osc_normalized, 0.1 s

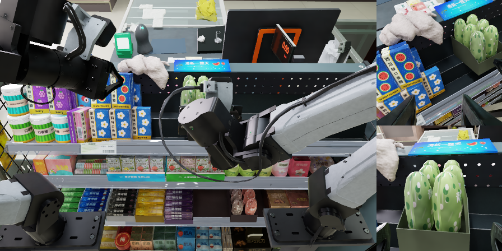R 223 -49 149, 95 12 -29, 10 -99 -9, 88. L 201 146 255, 68 -39 -62, -50 -87 0, 41. Camera -232 2 566, 69 -2 -72, -2 -100 1

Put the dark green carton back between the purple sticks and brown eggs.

[-0.013, 0.010, -0.012, -0.004, 0.060, 0.030, -0.89, 0.000, 0.000, 0.000, 0.000, 0.000, 0.000, 0.18]
